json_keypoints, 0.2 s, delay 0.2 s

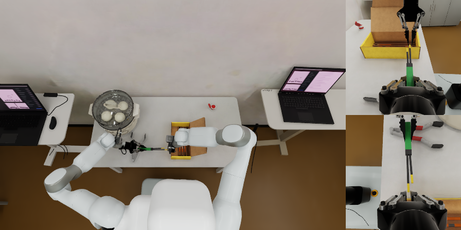R 410 28 106, -1 30 -95, 100 3 0, 13. L 409 187 104, 3 -79 -61, -100 -3 0, 18. Camera 58 -16 1413, 43 1 -90, 3 -100 0
{"right": {"points": [411.1, -8.5, 220.9, 393.7, 27.2, 106.4, 426.6, 28.2, 106.5]}, "left": {"points": [405.3, 281.8, 177.1, 389.5, 186.3, 103.8, 427.6, 187.6, 103.7]}}

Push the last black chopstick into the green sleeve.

{"right": {"points": [411.0, -14.6, 222.1, 394.6, 14.2, 105.8, 424.7, 15.4, 105.8]}, "left": {"points": [405.6, 281.7, 177.3, 398.7, 186.5, 103.9, 418.7, 187.2, 103.9]}}
